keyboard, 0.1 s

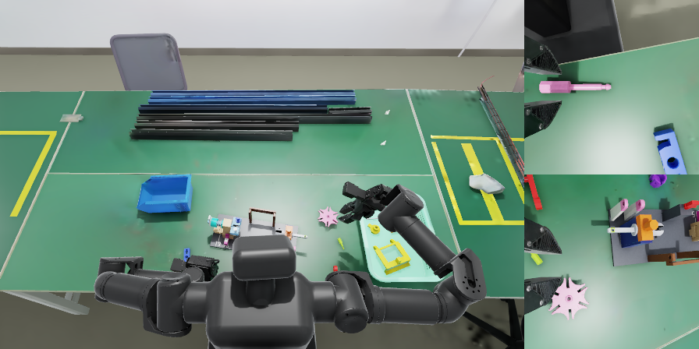R 318 1150 544, -40 91 12, 27 -1 96, 28. L -216 1338 326, 2 100 1, 17 -1 98, 33. Camera 1384, 0 84 54, 100 1 0

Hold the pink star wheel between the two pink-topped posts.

L> f3 w1
